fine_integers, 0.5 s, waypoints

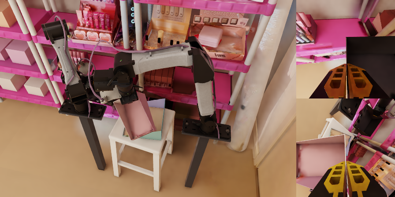R -19 54 358, 40 11 -91, 79 46 40, 2. L 249 357 128, 72 -16 -67, -15 -99 7, 2. Camera -631 -157 1085, 64 13 -76, 20 -98 0
-1901,5359,35822,14329,24228,4304,192,24917,35680,12806,27561,-1638,12099,188

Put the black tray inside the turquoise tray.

-1894,5335,35800,14334,24218,4288,49,23518,21546,15741,23162,-9772,10654,0
